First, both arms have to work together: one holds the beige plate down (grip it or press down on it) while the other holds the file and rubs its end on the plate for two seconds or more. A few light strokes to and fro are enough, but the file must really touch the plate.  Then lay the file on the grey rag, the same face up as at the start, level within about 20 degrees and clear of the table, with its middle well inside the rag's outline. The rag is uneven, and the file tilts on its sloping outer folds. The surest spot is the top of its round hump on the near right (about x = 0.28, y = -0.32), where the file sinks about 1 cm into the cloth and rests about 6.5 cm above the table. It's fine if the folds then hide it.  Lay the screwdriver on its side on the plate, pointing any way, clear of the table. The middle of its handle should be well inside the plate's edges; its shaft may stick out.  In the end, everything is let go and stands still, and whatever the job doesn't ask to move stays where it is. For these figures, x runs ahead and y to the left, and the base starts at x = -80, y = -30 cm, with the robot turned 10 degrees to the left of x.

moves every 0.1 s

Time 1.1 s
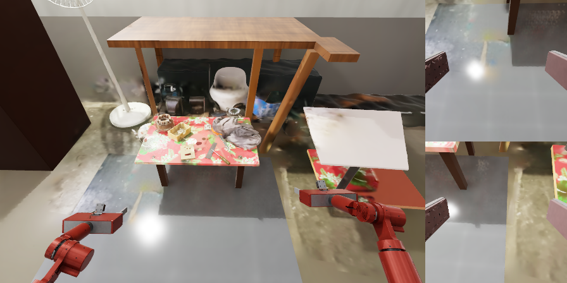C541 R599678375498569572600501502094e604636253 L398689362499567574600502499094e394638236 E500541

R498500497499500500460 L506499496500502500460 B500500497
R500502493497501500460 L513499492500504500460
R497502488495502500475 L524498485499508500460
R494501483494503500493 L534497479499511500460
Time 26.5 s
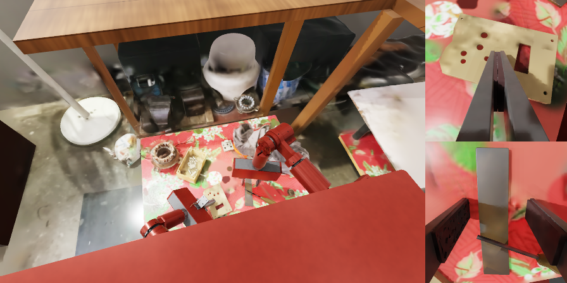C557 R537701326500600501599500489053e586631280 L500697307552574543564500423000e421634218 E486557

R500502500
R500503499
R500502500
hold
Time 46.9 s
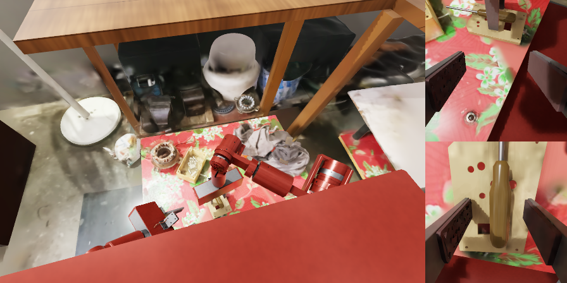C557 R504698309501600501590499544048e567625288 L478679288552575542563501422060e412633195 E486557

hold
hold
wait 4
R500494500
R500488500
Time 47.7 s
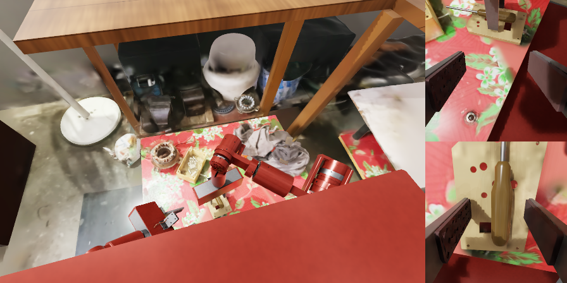C557 R504697309500600501590499544050e567625288 L478679288552575542563501422060e412633195 E486557

R502475500
R503464499
R510462498
R518464496
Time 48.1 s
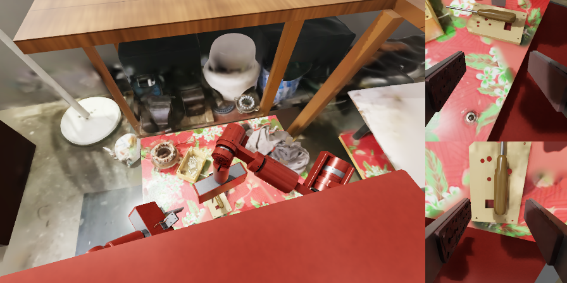C557 R505684307500600500589500545050e567625290 L478679288552575542563501422060e412633195 E486557

R520472495
R519479496
R514488497
R508493498
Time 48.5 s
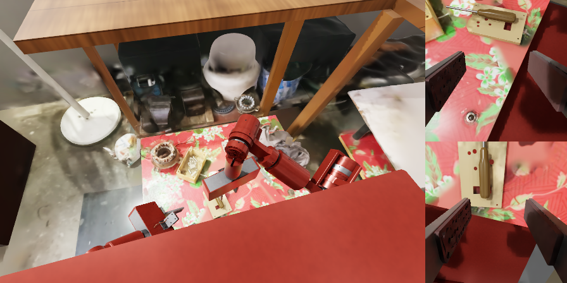C557 R513674306500600501590500544050e572625292 L478679288552575542563501422060e412633195 E486557

R504496499
hold
hold
hold
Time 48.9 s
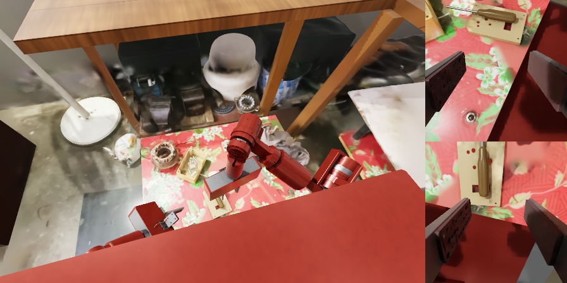C557 R513673306500600501590500544050e572625292 L478679288552575542563501422060e412633195 E486557

hold
hold
hold
hold
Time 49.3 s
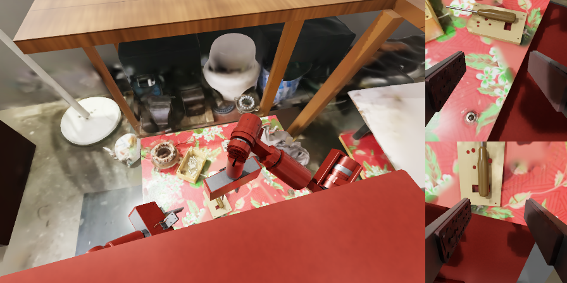C557 R513673306500600501590500544050e572625292 L478679288552575542563501422060e412633195 E486557

hold
hold
hold
hold
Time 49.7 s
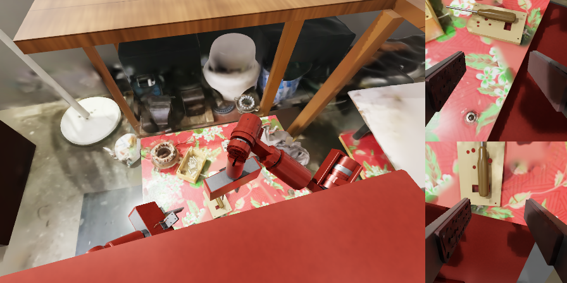C557 R513673306500600501590500544050e572625292 L478679288552575542563501422060e412633195 E486557

hold
hold
hold
hold
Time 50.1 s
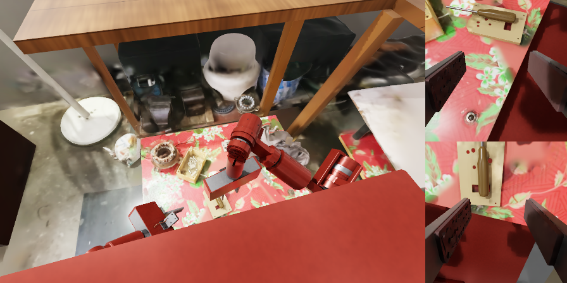C557 R513673306500600501590500544050e572625292 L478679288552575542563501422060e412633195 E486557

done
